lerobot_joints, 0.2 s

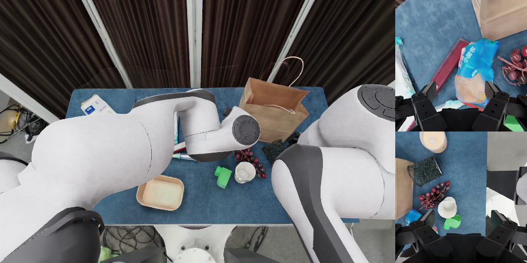R joints -1 -41 -1 -154 0 112 45, 320 -255 302, -3 1 -100, -100 2 3, 85. L joints -6 21 -32 -125 50 144 -93, 482 -87 118, 31 11 -94, -44 -86 -25, 72. Camera 175 -19 872, 41 1 -91, 2 -100 -1
{"right_j1.pos": -0.8, "right_j2.pos": -40.9, "right_j3.pos": -0.6, "right_j4.pos": -154.4, "right_j5.pos": 0.1, "right_j6.pos": 111.7, "right_j7.pos": 45.1, "right_grip.pos": 100, "left_j1.pos": -6.2, "left_j2.pos": 20.8, "left_j3.pos": -32.0, "left_j4.pos": -125.3, "left_j5.pos": 49.7, "left_j6.pos": 144.5, "left_j7.pos": -92.6, "left_grip.pos": 85}

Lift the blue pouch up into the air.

{"right_j1.pos": -0.8, "right_j2.pos": -40.9, "right_j3.pos": -0.6, "right_j4.pos": -154.4, "right_j5.pos": 0.1, "right_j6.pos": 111.7, "right_j7.pos": 45.1, "right_grip.pos": 100, "left_j1.pos": -9.8, "left_j2.pos": 25.3, "left_j3.pos": -29.5, "left_j4.pos": -121.1, "left_j5.pos": 53.3, "left_j6.pos": 142.4, "left_j7.pos": -98.6, "left_grip.pos": 85}
